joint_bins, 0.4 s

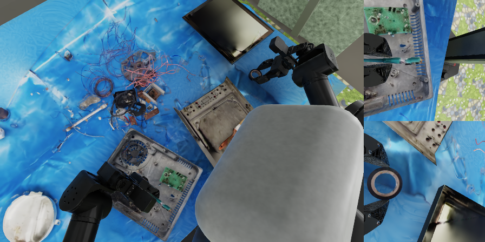R joints 9 -26 -34 -87 25 28 72, 335 -545 56, 45 21 -87, 43 -90 0, 60. L joints -29 50 -58 -101 -17 -32 -91, 201 165 91, -48 -12 -87, -24 97 0, 10. Camera 161 67 931, 24 -20 -95, -64 -77 0

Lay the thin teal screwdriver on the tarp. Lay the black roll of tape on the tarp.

128 128 128 128 128 128 128 53 108 135 108 148 160 147 151 0
